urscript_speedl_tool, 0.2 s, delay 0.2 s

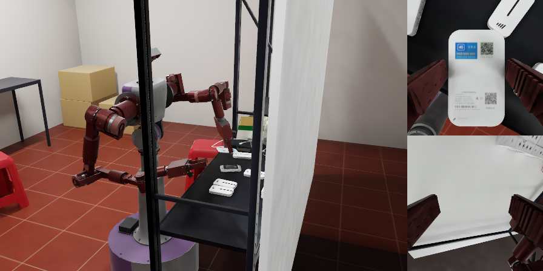R 2 664 1464, 97 -23 -1, 7 22 97, 76. L 129 687 1695, 27 96 5, 19 0 -98, 62. Camera 816, 0 34 94, 100 0 0

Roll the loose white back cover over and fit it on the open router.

speedl(in_tool([0.000, 0.000, 0.000, 0.00, 0.00, 0.00]), a=5) # right
rq_move(47) # right
speedl(in_tool([-0.083, -0.027, 0.085, -0.08, 0.16, 0.20]), a=5) # left
rq_move(102) # left
